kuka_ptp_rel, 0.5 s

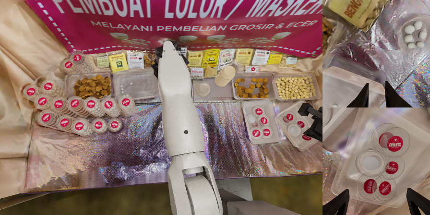R joints 13 -17 11 110 87 -53 93, 378 -238 97, 6 -12 -99, 79 -60 12, 74. L joints 17 10 3 -69 -80 26 87, 596 347 74, 1 -1 -100, -83 -55 0, 21. Torso joints -168. Base. Camera 272 394 775, 28 -4 -96, -3 -100 3

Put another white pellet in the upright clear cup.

R: GRIP(74.6)
L: PTP_REL {A1 6.48, A2 8.03, A3 5.10, A4 15.18, A5 5.51, A6 -5.77, A7 -6.68}
L: GRIP(20.4)
